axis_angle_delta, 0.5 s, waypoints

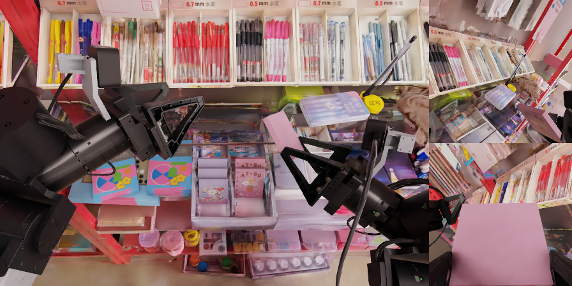R 244 -126 353, 66 74 9, 65 -51 -56, 73. L 284 55 427, 63 -78 2, -71 -55 44, 97. Camera 5 8 712, 57 -2 -82, -2 -100 1

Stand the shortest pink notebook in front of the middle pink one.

right position: 2.3 7.2 12.2; rotation: 0.66 -0.37 0.65 25.0; gripper: 6.7
left position: -0.4 1.3 9.8; rotation: -0.52 -0.33 -0.79 18.9; gripper: 9.8
